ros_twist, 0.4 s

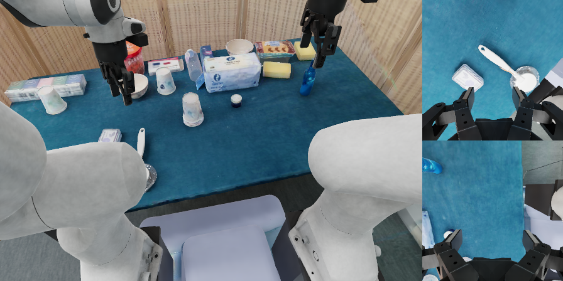R 323 -245 306, -3 1 -100, -100 1 3, 85. L 360 239 205, -18 8 -98, -77 -63 9, 55. Camera -201 38 664, 63 -4 -78, -10 -99 -3

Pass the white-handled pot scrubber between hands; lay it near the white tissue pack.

right_twist: {linear: {x: 0.000, y: 0.000, z: 0.000}, angular: {x: 0.00, y: 0.00, z: 0.00}}
right_gripper: {position: 0.085}
left_twist: {linear: {x: 0.040, y: -0.020, z: -0.102}, angular: {x: 0.15, y: 0.14, z: 0.68}}
left_gripper: {position: 0.055}
